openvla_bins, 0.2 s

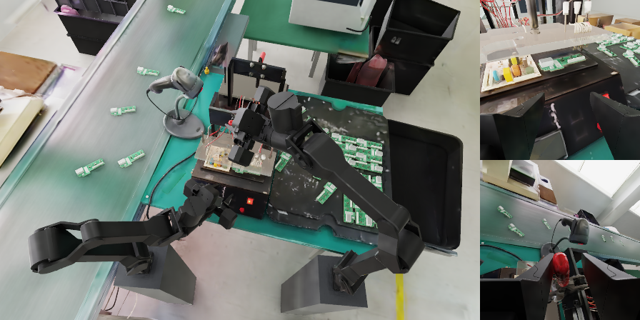R -19 -101 719, -72 -33 61, 40 -92 -3, 30. L -50 99 905, 58 -44 69, 78 56 -29, 51. Camera 942, 2 -50 -87

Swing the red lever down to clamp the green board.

127 135 131 138 133 119 92 128 128 128 128 128 128 150
